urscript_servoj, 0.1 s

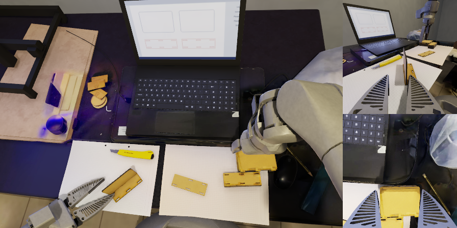R joints 18 -19 -112 -41 133 -64 -26, 623 -186 42, 12 1 -99, 14 -99 1, 108. L joints 98 27 -15 -93 -15 -9 -52, 456 242 19, 69 -64 -33, -69 -72 -5, 50. Camera 377 -95 812, 39 20 -90, 15 -98 -15
servoj([0.3075, -0.3402, -1.9543, -0.7233, 2.3213, -1.1117, -0.4574]) # right
rq_move(26) # right
servoj([1.7078, 0.4765, -0.2658, -1.6147, -0.2583, -0.1571, -0.8994]) # left
rq_move(149) # left

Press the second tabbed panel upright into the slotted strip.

servoj([0.3030, -0.3416, -1.9534, -0.7269, 2.3211, -1.1068, -0.4570]) # right
servoj([1.7087, 0.4785, -0.2639, -1.6122, -0.2567, -0.1521, -0.9007]) # left
rq_move(148) # left
